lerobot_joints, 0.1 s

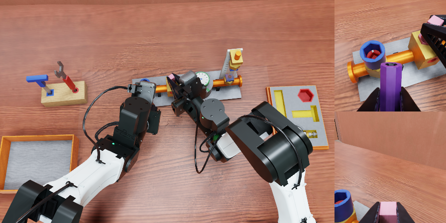R joints 34 129 45 80 -2 -1, 430 32 96, 82 56 -7, 56 -83 2, 13. L joints -26 87 33 16 -10 -6, 361 104 98, 77 -19 -61, -25 -97 -2, 17. Camera 37 41 896, 35 1 -94, -3 -100 -2
{"right_j1.pos": 34.1, "right_j2.pos": 128.9, "right_j3.pos": 45.1, "right_j4.pos": 79.7, "right_j5.pos": -1.5, "right_j6.pos": -0.9, "right_grip.pos": 13, "left_j1.pos": -26.2, "left_j2.pos": 87.4, "left_j3.pos": 33.5, "left_j4.pos": 15.5, "left_j5.pos": -10.1, "left_j6.pos": -6.3, "left_grip.pos": 17}

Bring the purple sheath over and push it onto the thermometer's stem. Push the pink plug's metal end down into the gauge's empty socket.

{"right_j1.pos": 34.0, "right_j2.pos": 127.8, "right_j3.pos": 45.2, "right_j4.pos": 77.8, "right_j5.pos": -1.6, "right_j6.pos": -1.0, "right_grip.pos": 32, "left_j1.pos": -26.2, "left_j2.pos": 87.4, "left_j3.pos": 33.5, "left_j4.pos": 15.5, "left_j5.pos": -10.1, "left_j6.pos": -6.3, "left_grip.pos": 0}
